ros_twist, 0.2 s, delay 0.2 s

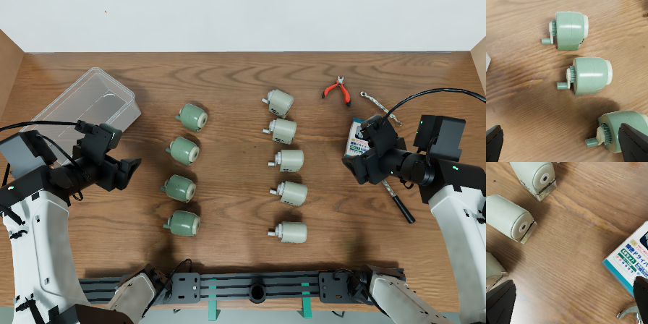R 305 -241 178, 52 33 -78, 52 -86 -1, 80. L 296 316 208, 64 -33 -70, -47 -88 -1, 80. Camera 57 31 795, 35 1 -94, 0 -100 -1

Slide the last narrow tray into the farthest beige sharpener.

right_twist: {linear: {x: 0.000, y: -0.001, z: -0.002}, angular: {x: 0.00, y: 0.02, z: -0.02}}
right_gripper: {position: 0.080}
left_twist: {linear: {x: -0.038, y: 0.049, z: -0.035}, angular: {x: -0.08, y: 0.17, z: 0.19}}
left_gripper: {position: 0.080}
